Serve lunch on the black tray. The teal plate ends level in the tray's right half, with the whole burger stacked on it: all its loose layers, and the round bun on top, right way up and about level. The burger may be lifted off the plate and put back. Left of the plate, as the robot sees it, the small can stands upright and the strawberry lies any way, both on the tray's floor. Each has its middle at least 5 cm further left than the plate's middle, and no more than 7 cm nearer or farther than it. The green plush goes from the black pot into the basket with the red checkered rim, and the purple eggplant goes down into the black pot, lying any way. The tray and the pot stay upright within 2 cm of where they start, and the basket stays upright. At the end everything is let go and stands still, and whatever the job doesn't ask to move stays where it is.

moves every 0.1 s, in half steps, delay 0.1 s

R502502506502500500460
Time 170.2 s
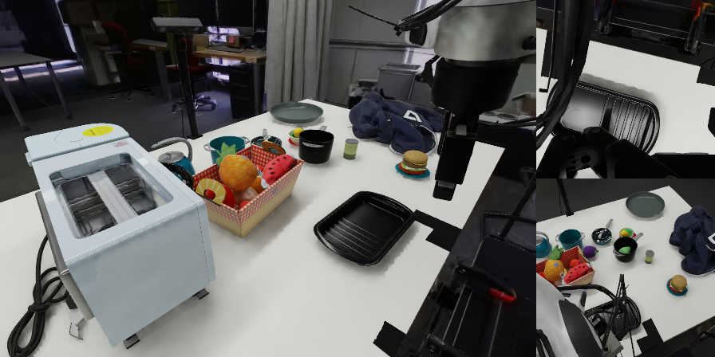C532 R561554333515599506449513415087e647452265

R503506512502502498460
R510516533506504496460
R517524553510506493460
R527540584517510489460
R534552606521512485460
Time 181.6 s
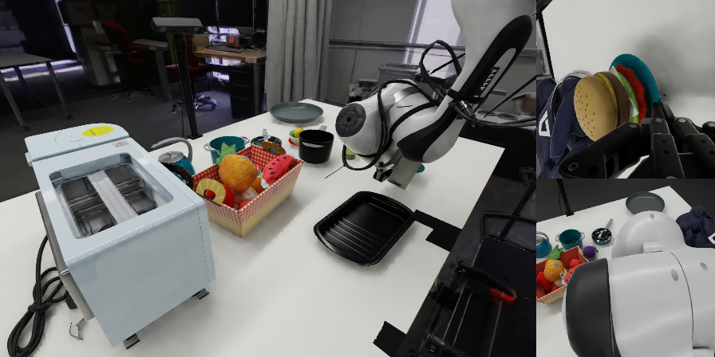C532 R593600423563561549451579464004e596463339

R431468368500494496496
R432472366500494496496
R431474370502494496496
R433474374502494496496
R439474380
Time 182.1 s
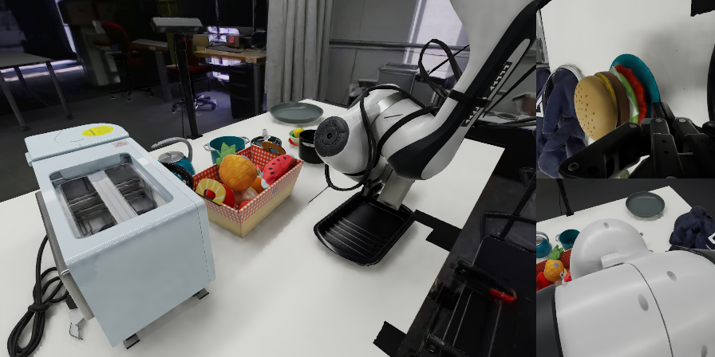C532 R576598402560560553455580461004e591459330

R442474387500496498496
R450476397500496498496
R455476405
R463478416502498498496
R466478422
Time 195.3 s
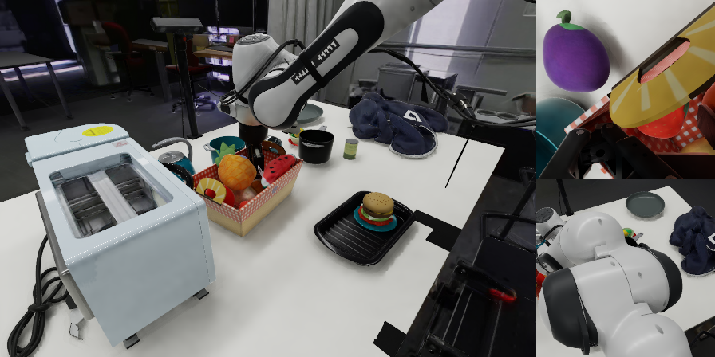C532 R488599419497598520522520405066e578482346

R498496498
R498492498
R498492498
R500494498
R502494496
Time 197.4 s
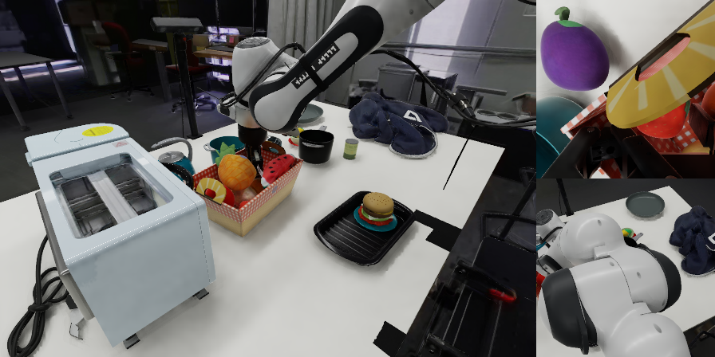C532 R487600418497598521522521405059e577482346

R511516483
R513516481
R517518477
R517518477
R517518477
R515518479
R513514483
R509506490
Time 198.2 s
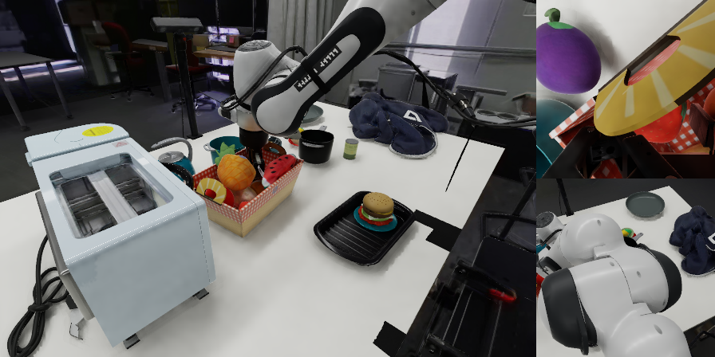C532 R488602416497598520522521405059e577482346

R506498498
R502492502
R502490504
R500490504
R500492504
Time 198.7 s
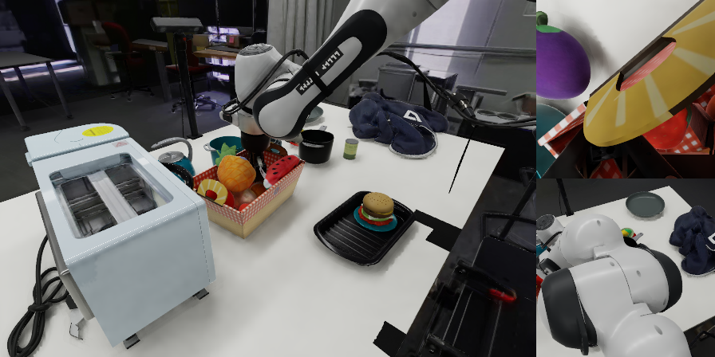C532 R489603415498598520522520405059e578482346

R498494504
R498498502
hold
hold
hold
R498502500500500500460
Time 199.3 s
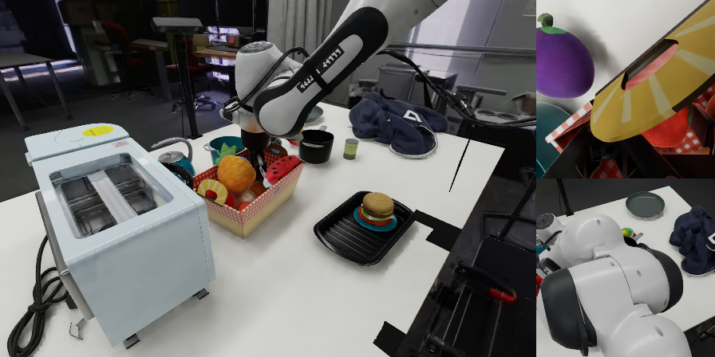C532 R490602416497598520522520405059e578481345

R498502500500500500460
R498502500500500500460
R498500500500500502460
R498500500500500502460
R498500500500500502460
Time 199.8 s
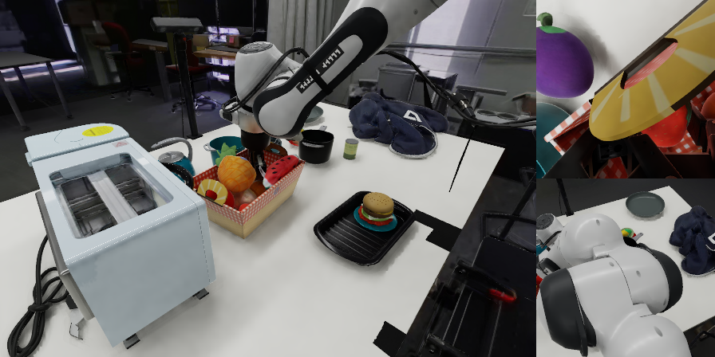C532 R489602415497598520523521405049e578481345

R500500500
hold
hold
hold
hold
hold
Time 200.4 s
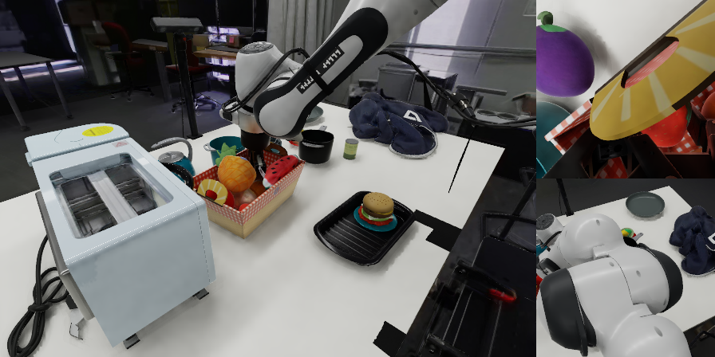C532 R489602416497598521522521405049e578481345

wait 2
R502490498
R502480496
R503454490
R503430484
R505406476
R510390471
R514384467498498494490
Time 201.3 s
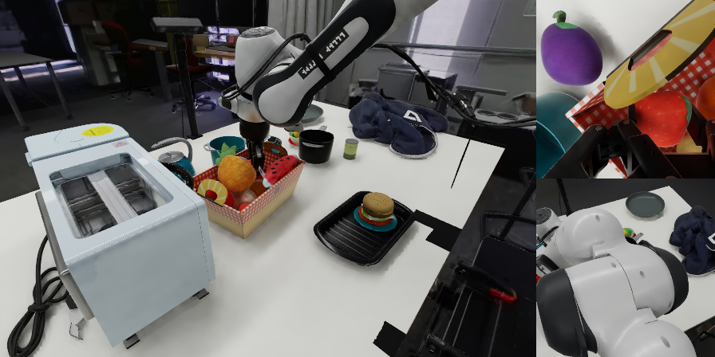C532 R488593415495598521520522405049e580476342

R516382465498496494490
R520392463498496494490
R524402463496494496490
R536422458496502496490
R545438452496510496490
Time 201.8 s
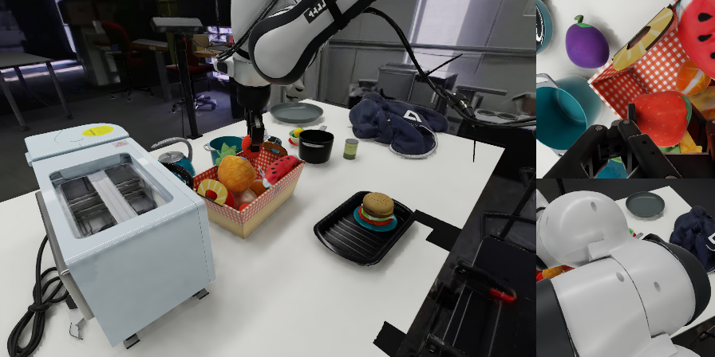C532 R489573410495597522519522404049e585465334

R564460438496524496490
R574476424496538496490
R598488405494552496490
R614494392494562496490
R631496381496570496490
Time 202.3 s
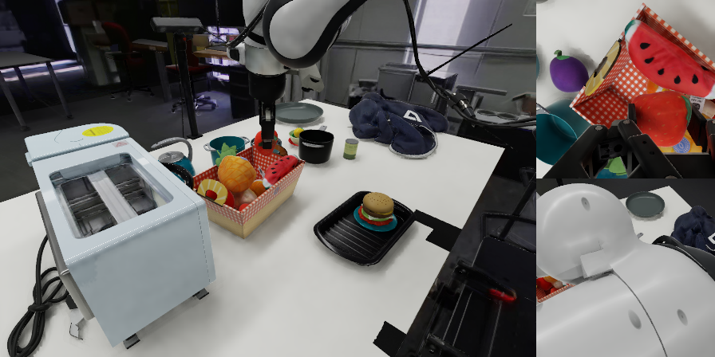C532 R499568399499598519500519402049e591456325

R641496376498574496490
R641494374498574498490
R637492376500574500490
R627496383500570500490
R616500390502566500490
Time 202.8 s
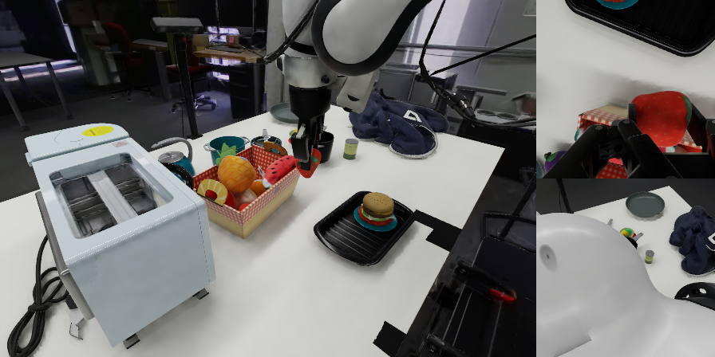C532 R523570377509599512455515412049e601447308

R602516402502558500490
R589528413502552502490
R568548430504534502490
R553564443504518502490
R536574458502506502490
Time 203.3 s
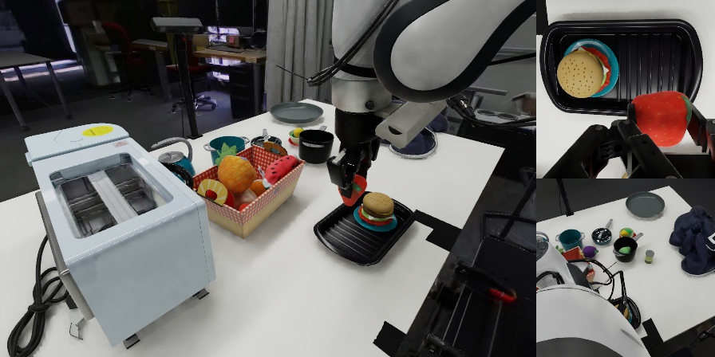C532 R541577360513599508428515432049e609444294

R524578467
R513574479
R505574486
R496570494
R492566500
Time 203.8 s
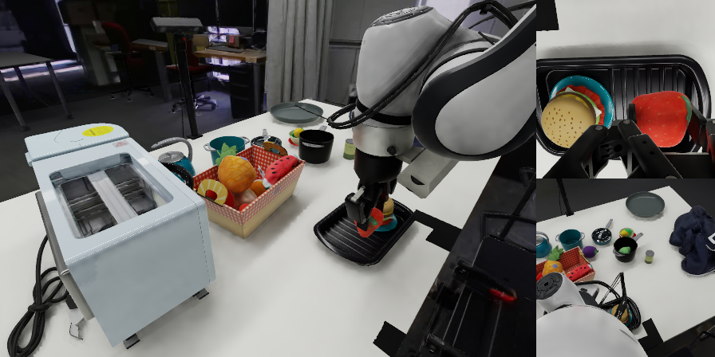C532 R549590353512599509426515434049e607444296

R488558505
R485550509
R483540511
R481530513
R479520515
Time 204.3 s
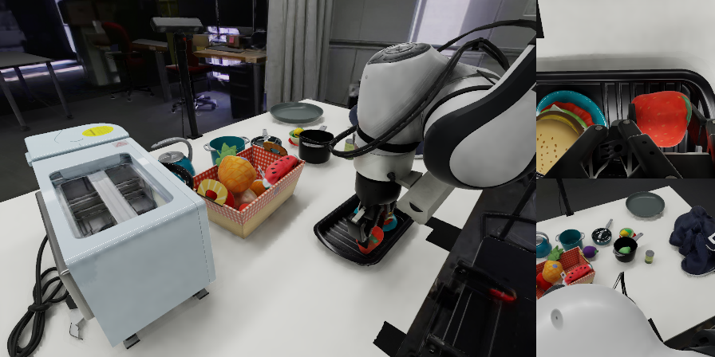C532 R550599352512599508426515434049e603445303

R479512515
R477506517
R477504517
R477504519
R479504519
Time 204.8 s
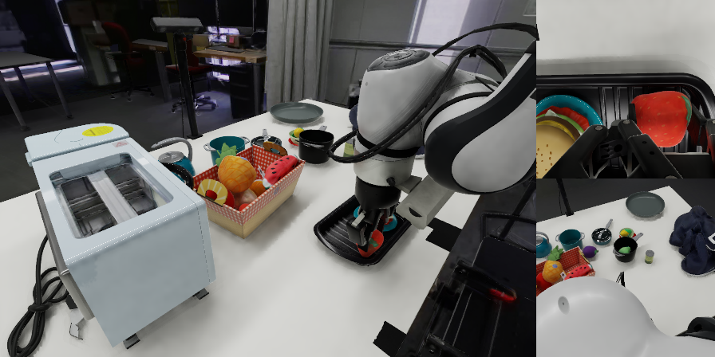C532 R550601351512599508426515434049e602446306

R481504515
R487504511
R494504506
hold
hold
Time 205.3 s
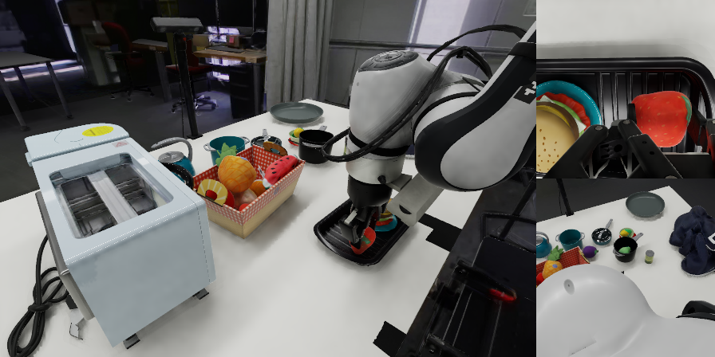C532 R547601354512599509427514433049e601447308

R504496496
R504496496
R504496498
R504496498
R502496498
R502494498
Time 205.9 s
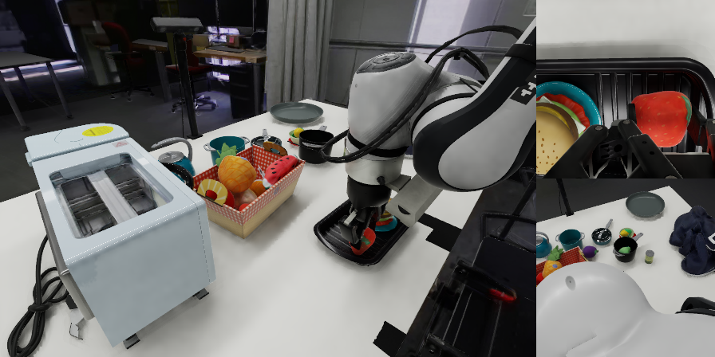C532 R547602354512599508427515433049e601447309

R500494498
R500494500
R502494500
R502496500
hold
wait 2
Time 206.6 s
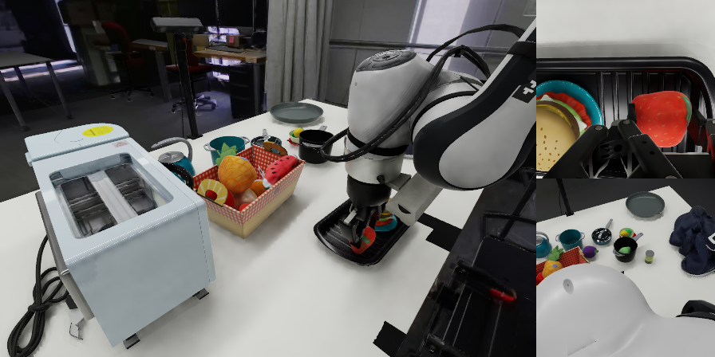C532 R547601354512599509427515433049e601447308

R502502496
R502502496
R502502496500500500514
R502500496500500500514
R500500498500500500514
R500500498500500500509
hold
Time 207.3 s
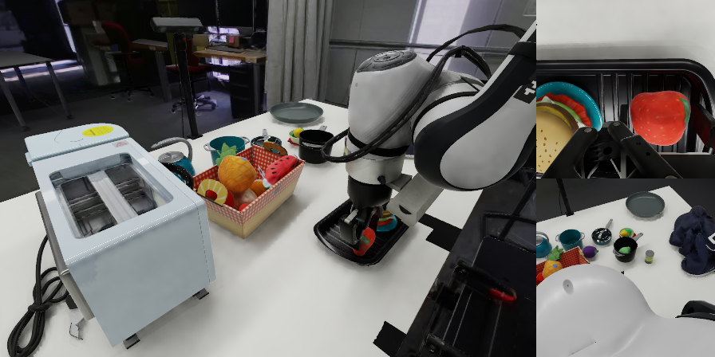C532 R547601353513599509427515433063e601447308

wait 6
R500486502
R500474502
R500452502
R500436502
R500428502500498500500
R502428500500500502500
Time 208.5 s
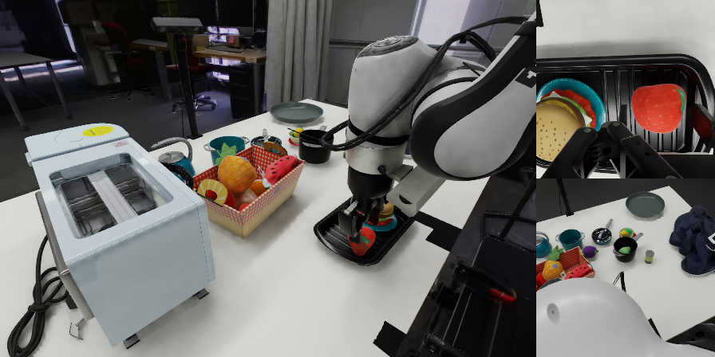C532 R547596354513599509426515435063e604445303

R502420508498504502500
R503414516498508504500
R500418536498510504500
R495424556496512506500
R489444584496512506500
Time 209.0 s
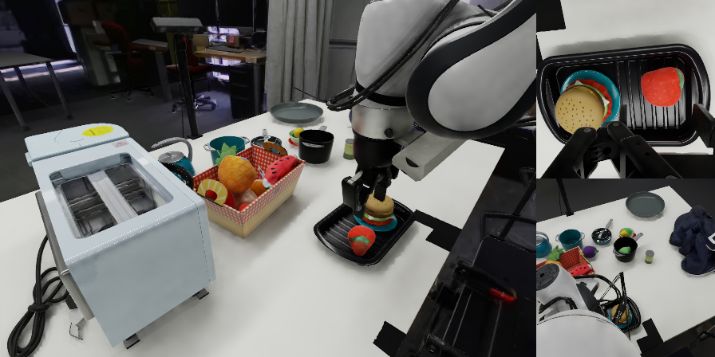C532 R547581356512599509421515440063e610443292

R486462605494514506500
R482482637492516506500
R481500663490518505500
R475512685490520505500
R475522697488520505500
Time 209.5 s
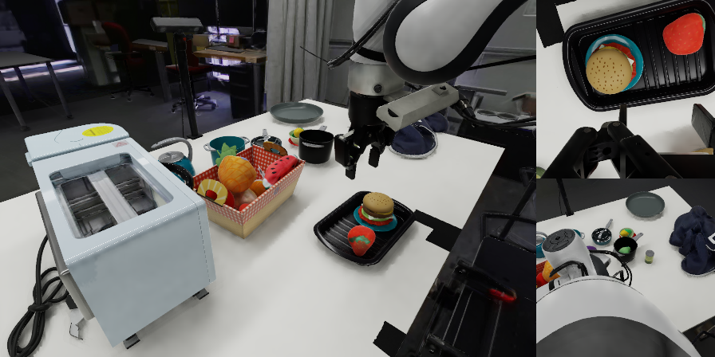C532 R546572375508599509414512451063e610444296

R474526703490520505500
R474528707490520503500
R474528709490520503500
R474528709492520504500
R474528705492520504500
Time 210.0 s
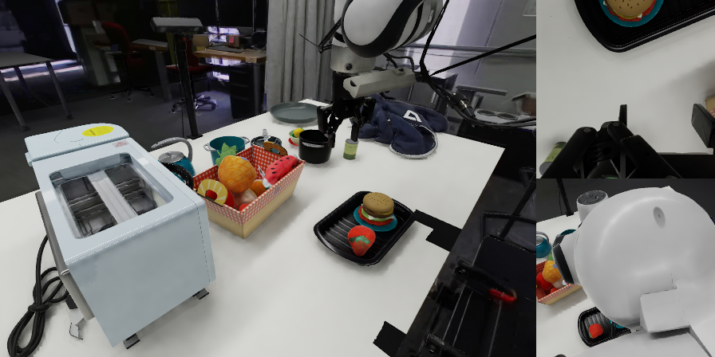C532 R543571407505600505407506464063e603450318

R477530697492520506500
R478530681492518506500
R476532669492518506500
R477532649492516506500
R480532635492516506500
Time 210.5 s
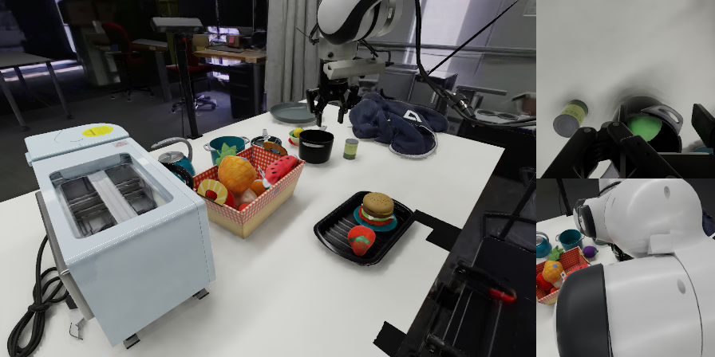C532 R541571436503600503403504476063e597462337

R483532615494514506500
R486532599494512504500
R490532578494510504500
R492530562496508504500
R495530548496506504500
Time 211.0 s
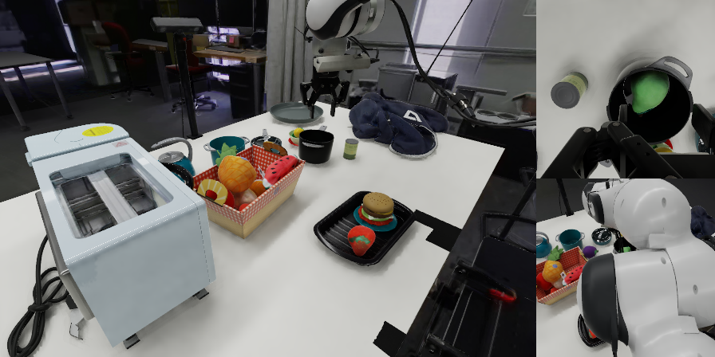C532 R538571452501600502402502482063e594473348

R500528538496504502500
R502528530
R505528524
R505528522
R505530518
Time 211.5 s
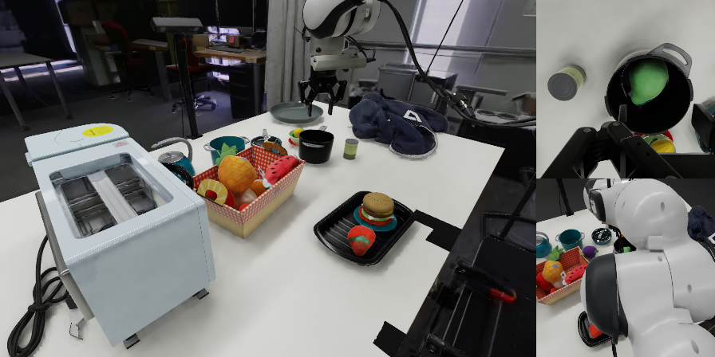C532 R538571455501600501401501483063e593477351

R505530518
R505526518
R503518514
R499508510
R498498504
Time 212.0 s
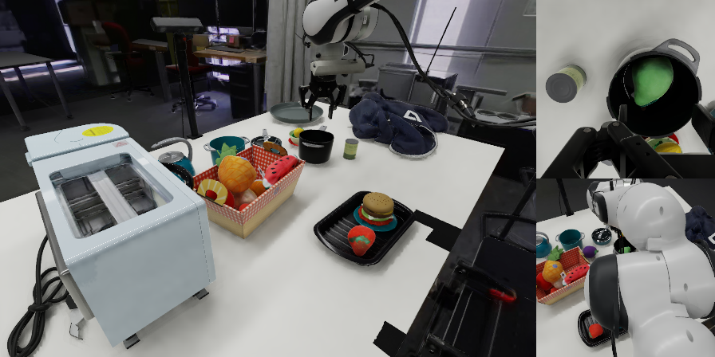C532 R538575457501600500401501485063e592480353

R498494500
R500494496
R500496496
R500498494
R500498494
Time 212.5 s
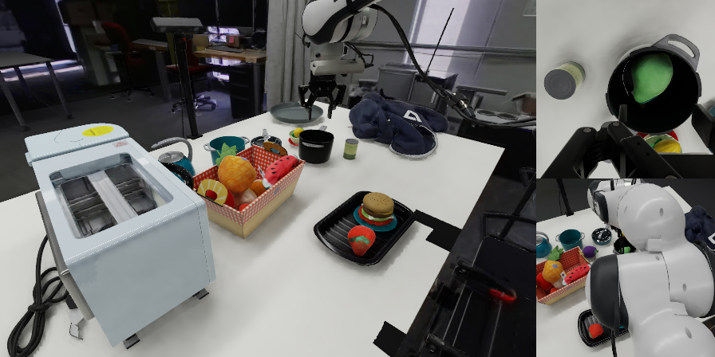C532 R538575458500600500401500485063e592481353

R500498494
R500498494
R502498494
R502498494
R502498494
R500498494
R502498494
R502498494
R502500496
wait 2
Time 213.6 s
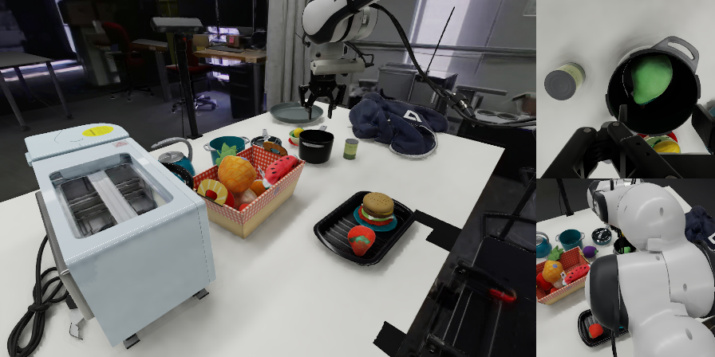C532 R538575457501600500401500484063e592480353

hold
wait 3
R500512504498502500500
R500524504
R498548506492504500500
R498570508488506499500
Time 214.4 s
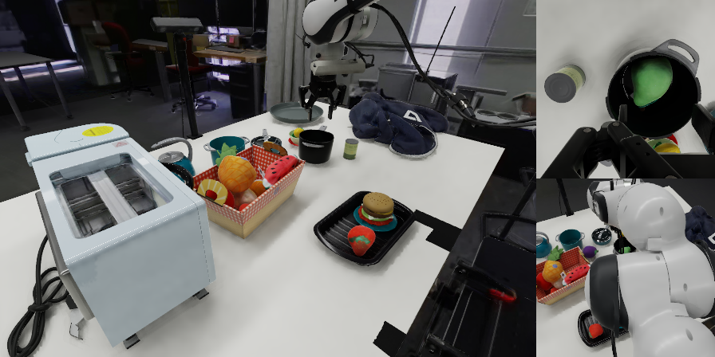C532 R538575456501600499401500484063e592481353

R497584512490506499500
R495588520494506500500
R495580522
R491572526
R490560527
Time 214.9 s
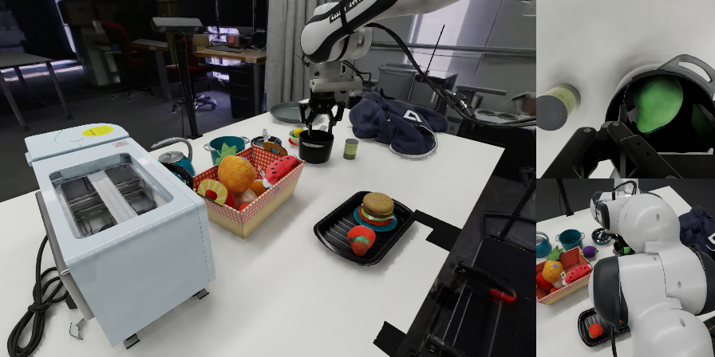C532 R539588454502600492401501485063e591486356

R490554527
R490546527
R491542526
R491536526
R491530526
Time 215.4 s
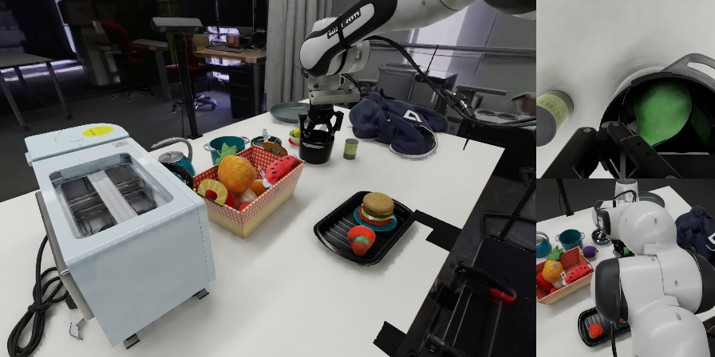C532 R539596454501600492401500486063e590489358

R493524524
R493518526
R493516526
R493514524
R493514524504502500460
